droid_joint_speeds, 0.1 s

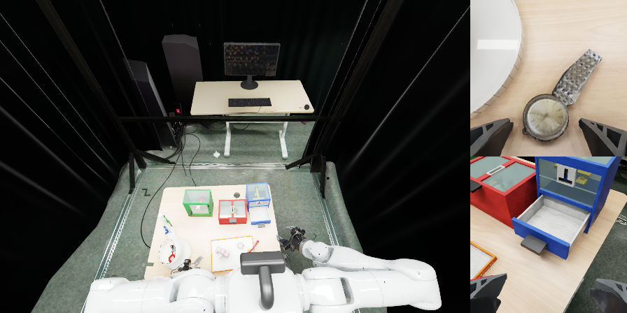R joints -82 5 25 -135 62 -6 -19, 297 -195 168, 65 44 -63, 55 -83 -2, 70. L joints 112 1 -34 -123 -79 -11 34, 165 324 21, 43 -2 -90, -5 -100 -1, 54. Camera -57 72 1274, 64 -1 -77, -3 -100 -1

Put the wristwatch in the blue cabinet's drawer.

[0.00, 0.27, -0.05, 0.10, 0.05, -0.41, 0.36, 0.00, -0.01, -0.05, -0.01, 0.05, 0.01, 0.03, -0.01, 0.31]
